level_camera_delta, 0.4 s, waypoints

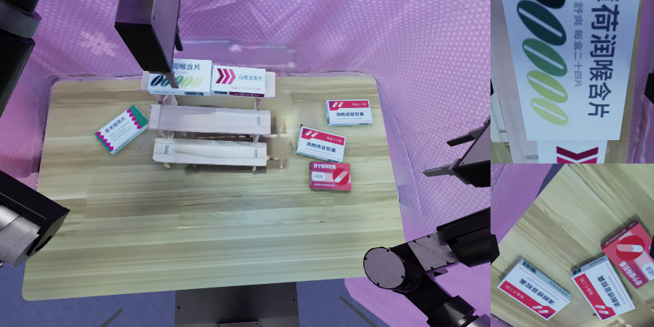R 419 393 104, 2 100 1, -70 2 -72, 82. L -122 377 288, 0 100 0, 4 0 100, 81. Camera 595, 4 98 22, 100 -5 0

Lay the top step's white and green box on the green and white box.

R500500500500500500500 L499536503500498501501
